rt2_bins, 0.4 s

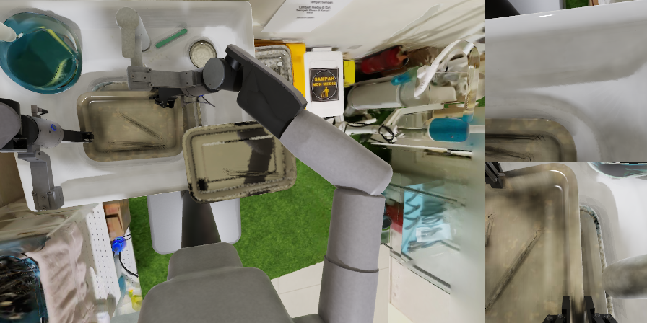R 471 97 12, -5 62 -78, 100 -2 -9, 15. L 360 280 12, -14 -10 -99, 2 99 -10, 16. Camera 397 20 738, -17 -21 -96, -4 -97 22

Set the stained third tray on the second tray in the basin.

0 136 119 118 127 130 132 255 133 117 119 126 129 133 255
